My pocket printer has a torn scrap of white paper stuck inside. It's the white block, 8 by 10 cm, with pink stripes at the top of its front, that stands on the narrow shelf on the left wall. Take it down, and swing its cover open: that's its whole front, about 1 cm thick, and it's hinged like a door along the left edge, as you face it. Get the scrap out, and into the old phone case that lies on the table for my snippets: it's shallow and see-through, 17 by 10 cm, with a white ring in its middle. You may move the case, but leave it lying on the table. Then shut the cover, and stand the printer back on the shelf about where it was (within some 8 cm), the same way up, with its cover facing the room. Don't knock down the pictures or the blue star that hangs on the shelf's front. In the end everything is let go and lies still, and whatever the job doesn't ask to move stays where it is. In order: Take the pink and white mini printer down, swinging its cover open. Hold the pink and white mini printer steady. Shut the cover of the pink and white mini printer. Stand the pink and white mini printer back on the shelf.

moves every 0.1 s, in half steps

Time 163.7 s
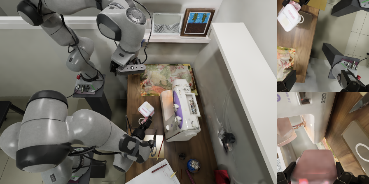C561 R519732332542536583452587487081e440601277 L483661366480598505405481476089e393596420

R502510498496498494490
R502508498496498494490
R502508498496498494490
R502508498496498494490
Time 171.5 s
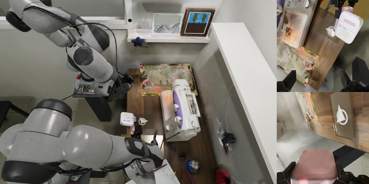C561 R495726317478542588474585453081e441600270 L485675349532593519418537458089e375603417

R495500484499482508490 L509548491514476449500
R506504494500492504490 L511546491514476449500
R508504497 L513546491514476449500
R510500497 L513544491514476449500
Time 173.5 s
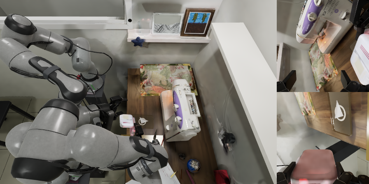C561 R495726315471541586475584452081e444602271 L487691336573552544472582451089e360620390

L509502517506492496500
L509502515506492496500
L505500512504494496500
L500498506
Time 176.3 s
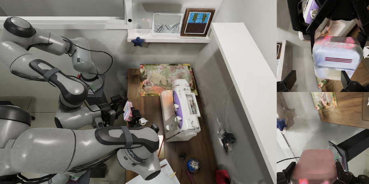C561 R491697328471539587475585453081e418595261 L487692338573549548475584452089e359621388

R499482520
R503484518
R505486518
R507484520
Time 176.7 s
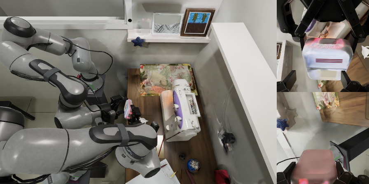C561 R491693330472540587474584453081e415595260 L487692338573549548475584452089e359621388

R508482522
R508478524
R508482522
R505486518
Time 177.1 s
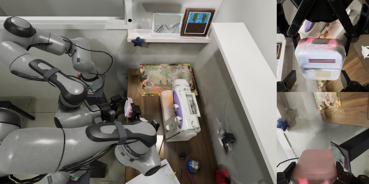C561 R492691331472541587475584452081e413594260 L487692338573549548475584452089e359621388

R505492516
R505496514
R507500510
R507502510 L502498498
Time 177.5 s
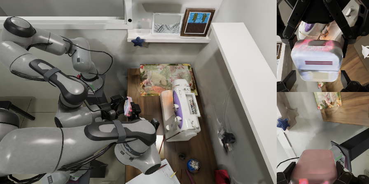C561 R491690333471541587475584452081e413594259 L487692338573549548475584452089e359621388

R509502507 L502498498
R510502503 L502498498
R512504499 L502498496
R510506497 L502498496
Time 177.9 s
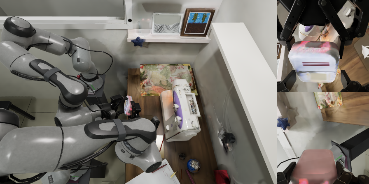C561 R492690334471541586475584452081e413594260 L487692338573549548475584452089e359621388

R508506497 L502498496
R504506498 L502498496
R502504500 L502498496
L502498496
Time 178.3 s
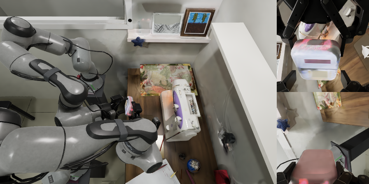C561 R492690333471542586475584451081e414594260 L487692338573549548475584452089e359621388

L502498496
L502498496
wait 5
L504502500
L508502501
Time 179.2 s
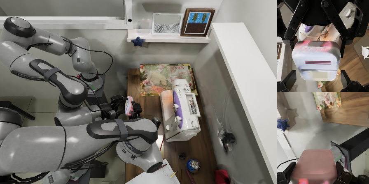C561 R493690333471542586475584451081e414594260 L488691337573549548475584451089e359621388

L512504501
L514504501
L516506501
L514506499
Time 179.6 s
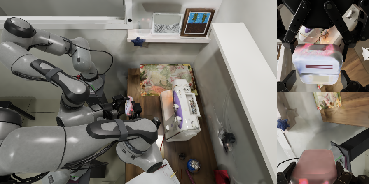C561 R493690333471542586475584451081e414594260 L490692338573549548476583450089e360621387

L510506499
L506504498
L502502498
hold
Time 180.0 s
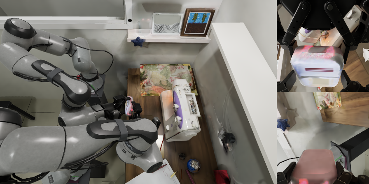C561 R493690333471542586475584451081e414594260 L491692338573549548476583450089e360622386

hold
hold
hold
hold
hold
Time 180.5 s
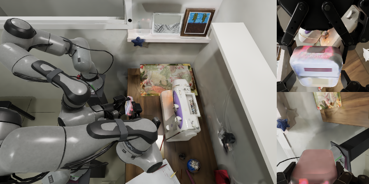C561 R493690333471542586475584451081e414594260 L491692338573549548476584451089e360622386

hold
hold
hold
hold
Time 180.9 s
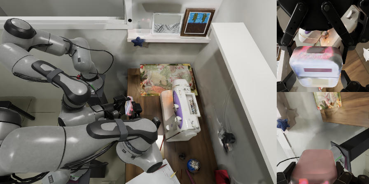C561 R493690333471542586475584451081e414594260 L491692338573549548476584452089e360622386

L498502500500500502460
L498502500500500502460
L498502500500500502460
L498502500500500502460
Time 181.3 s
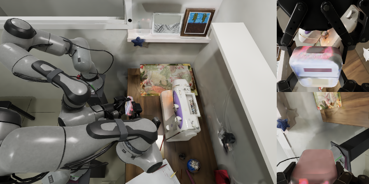C561 R493690333471542586475584451081e414594260 L491692337573549548475584452081e360622386

L498502500500500502460
L498502500500500502460
hold
hold
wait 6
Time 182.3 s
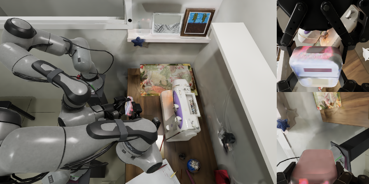C561 R493691333471542586475584451081e414594260 L491692337573549548475584452081e361621386

R498498502500500500514
R498498502500500500507
R498498502500500500507
hold
